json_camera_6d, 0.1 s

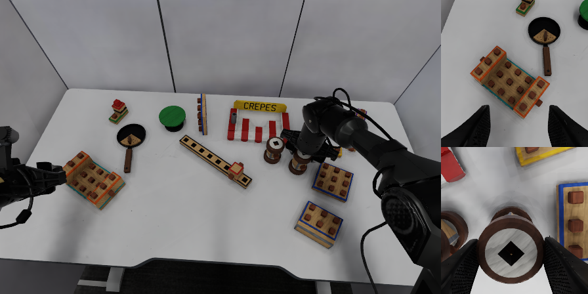R 229 19 727, 11 39 91, 86 42 -29, 51. L -337 49 503, -7 -9 99, 99 -9 6, 46. Camera 695, 0 -56 -83
{"right": {"position": [0.229, 0.019, 0.727], "rotation": [0.501, -0.816, 0.289, 0.858, 0.425, -0.288], "gripper": 0.051}, "left": {"position": [-0.337, 0.049, 0.503], "rotation": [-0.083, -0.992, -0.098, 0.994, -0.089, 0.060], "gripper": 0.046}}

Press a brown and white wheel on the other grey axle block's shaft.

{"right": {"position": [0.227, 0.023, 0.730], "rotation": [0.514, -0.809, 0.285, 0.849, 0.434, -0.300], "gripper": 0.010}, "left": {"position": [-0.337, 0.049, 0.503], "rotation": [-0.085, -0.992, -0.098, 0.994, -0.091, 0.060], "gripper": 0.048}}
